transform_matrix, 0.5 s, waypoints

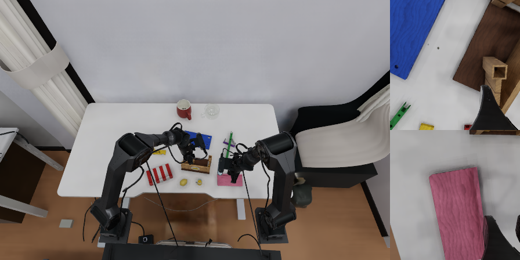R 253 -181 74, 19 18 -97, 97 -16 16, 24. L 314 20 112, 5 -16 -99, -95 -30 0, 30. Camera -135 -16 1090, 52 1 -85, 1 -100 -1
right matrix: 0.122 0.975 0.188 0.253 0.971 -0.157 0.183 -0.181 0.208 0.160 -0.965 0.074; gripper: 0.024
left matrix: 0.299 -0.953 0.051 0.314 -0.940 -0.304 -0.157 0.020 0.165 -0.001 -0.986 0.112; gripper: 0.030

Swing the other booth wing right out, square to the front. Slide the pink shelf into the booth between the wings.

right matrix: 0.032 0.984 0.174 0.247 0.971 -0.072 0.230 -0.184 0.239 0.162 -0.958 0.068; gripper: 0.023
left matrix: 0.274 -0.961 0.046 0.312 -0.947 -0.278 -0.159 0.008 0.166 0.000 -0.986 0.097
